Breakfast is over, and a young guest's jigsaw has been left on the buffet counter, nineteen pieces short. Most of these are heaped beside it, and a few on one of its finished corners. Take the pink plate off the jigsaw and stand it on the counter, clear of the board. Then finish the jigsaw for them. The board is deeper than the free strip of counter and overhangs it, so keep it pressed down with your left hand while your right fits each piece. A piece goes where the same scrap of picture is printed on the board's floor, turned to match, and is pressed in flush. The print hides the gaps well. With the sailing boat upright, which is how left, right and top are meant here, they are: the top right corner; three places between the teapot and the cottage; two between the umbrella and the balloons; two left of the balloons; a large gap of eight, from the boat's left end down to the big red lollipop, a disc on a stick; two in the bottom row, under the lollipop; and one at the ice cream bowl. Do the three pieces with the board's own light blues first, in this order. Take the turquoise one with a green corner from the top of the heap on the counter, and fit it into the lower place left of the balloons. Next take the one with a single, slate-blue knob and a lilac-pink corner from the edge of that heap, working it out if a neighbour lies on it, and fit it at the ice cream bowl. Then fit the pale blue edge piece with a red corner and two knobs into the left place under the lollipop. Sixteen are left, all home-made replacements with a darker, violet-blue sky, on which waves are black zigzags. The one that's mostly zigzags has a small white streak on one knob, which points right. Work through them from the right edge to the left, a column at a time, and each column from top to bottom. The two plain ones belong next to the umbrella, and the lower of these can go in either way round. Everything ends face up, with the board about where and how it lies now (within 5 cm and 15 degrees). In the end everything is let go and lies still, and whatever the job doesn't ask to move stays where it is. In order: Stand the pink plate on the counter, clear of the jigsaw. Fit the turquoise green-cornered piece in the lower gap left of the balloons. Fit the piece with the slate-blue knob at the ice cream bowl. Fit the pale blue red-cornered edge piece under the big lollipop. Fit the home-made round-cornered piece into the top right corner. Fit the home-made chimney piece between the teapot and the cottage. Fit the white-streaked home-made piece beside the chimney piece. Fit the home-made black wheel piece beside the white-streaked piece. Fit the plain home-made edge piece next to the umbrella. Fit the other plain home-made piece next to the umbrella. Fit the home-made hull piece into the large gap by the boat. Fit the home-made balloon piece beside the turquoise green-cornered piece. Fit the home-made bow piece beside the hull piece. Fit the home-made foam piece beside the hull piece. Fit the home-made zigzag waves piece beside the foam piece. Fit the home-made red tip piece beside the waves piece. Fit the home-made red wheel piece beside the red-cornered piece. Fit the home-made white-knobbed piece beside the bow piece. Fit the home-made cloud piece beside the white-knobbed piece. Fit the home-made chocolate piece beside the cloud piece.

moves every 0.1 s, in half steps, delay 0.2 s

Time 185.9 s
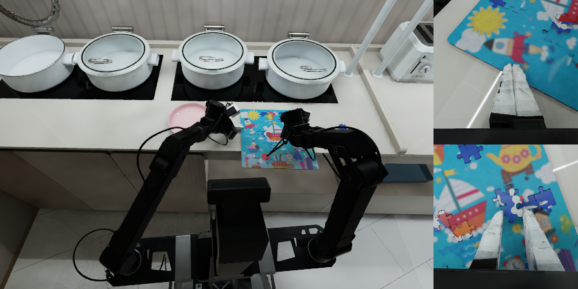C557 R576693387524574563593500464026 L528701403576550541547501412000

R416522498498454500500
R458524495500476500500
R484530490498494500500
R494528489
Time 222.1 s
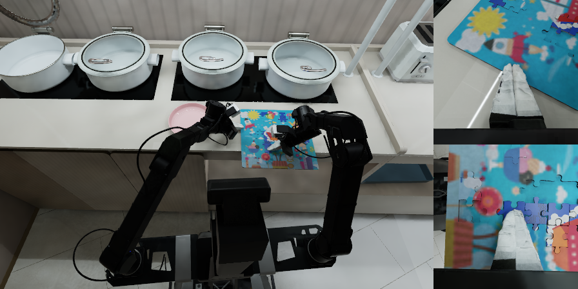C557 R552702373433574502502500600000 L528701403577550541547501412000

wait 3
L498506502
R500502502 L498510502
L498506502
L498500502
hold
hold
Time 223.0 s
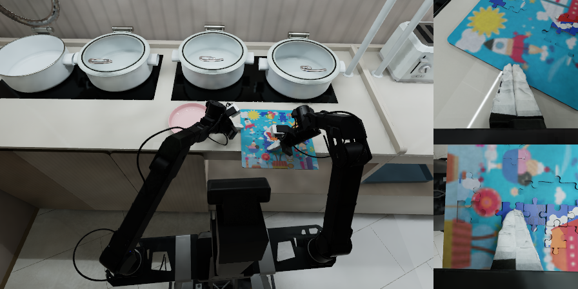C557 R551702373433574502502499600000 L528701403577550541547501412000

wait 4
R500492500502500500500
R500484500504500501500
R500474500
R500466498500500500500
R514466503500510500533
R527468510503520503533
R564466516505540503523
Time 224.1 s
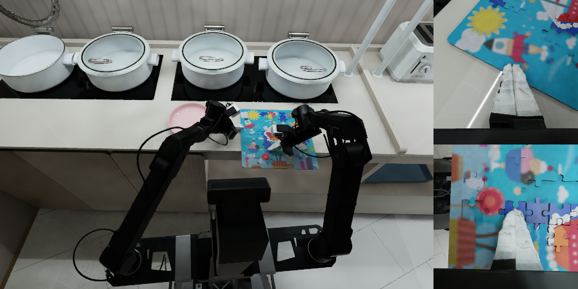C557 R552701372434575500503502600005 L528701403577550541547501412000

R598462521505556503505
R624462525506562501500
R632464524506560499500
R636470525506558499500
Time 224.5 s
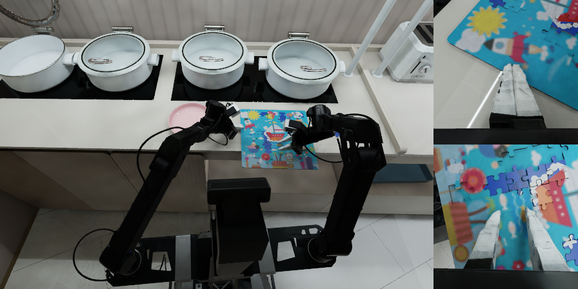C557 R565697376437575519532502595032 L528701403577550541547501412000

R636472525506556501500
R638474526506556501500
R638476526506556499500
R638478526506556499500
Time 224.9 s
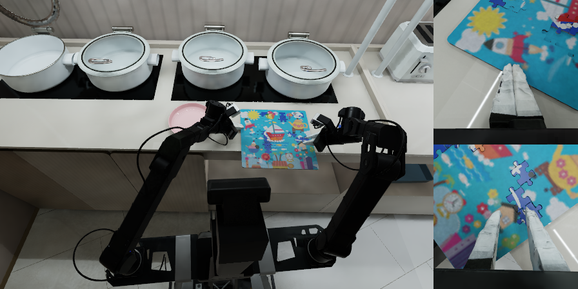C557 R592695381450576542567502574032 L528701403577550541547501412000

R637480527506558499500
R632486524507560497500
R622490522507560497500
R595490514506552499500
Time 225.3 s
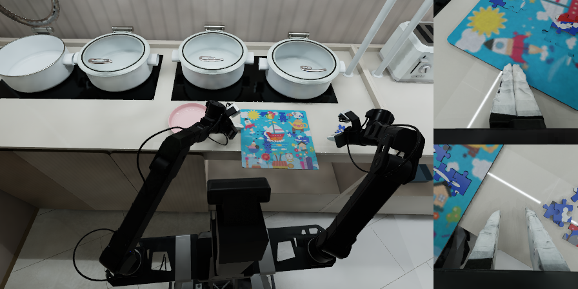C557 R619694386472576559591502541032 L528701403577550541547501412000

R570494509504544499500
R544492505504532499500
R524492503504522499500
R513498497504510499500
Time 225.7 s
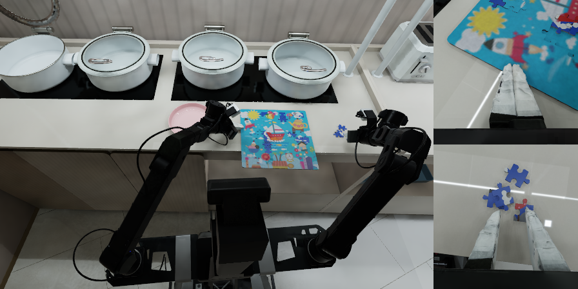C557 R637695390496575566600500506032 L528701403577550541547501412000

R508502493
R506502491
R506500493
R503492497
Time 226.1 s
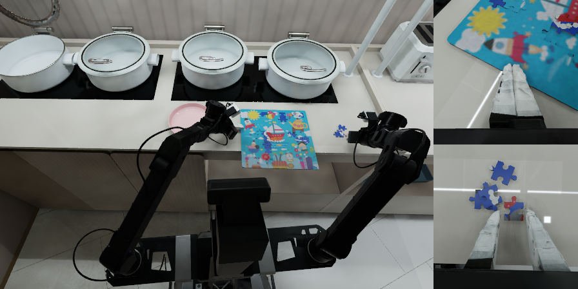C557 R640698389501575566600500498032 L528701403577550541547501412000

R500486498
R500484500
R500484500
R500482500
